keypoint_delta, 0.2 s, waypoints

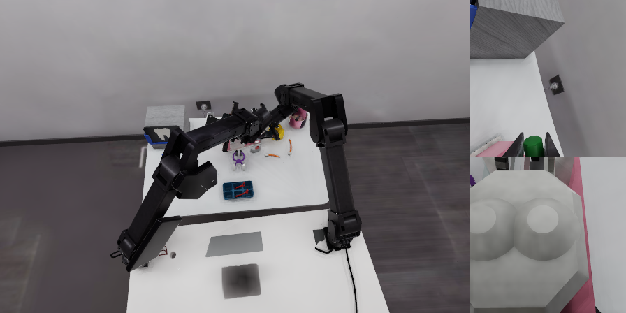R 73 890 572, -69 70 -20, -29 -1 96, 60. L -70 769 533, -58 55 60, 25 -58 77, 13. Camera 931, -1 89 46, 100 2 0

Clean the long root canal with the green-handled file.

R500499499489502541512502463 L526516506485502483490484502
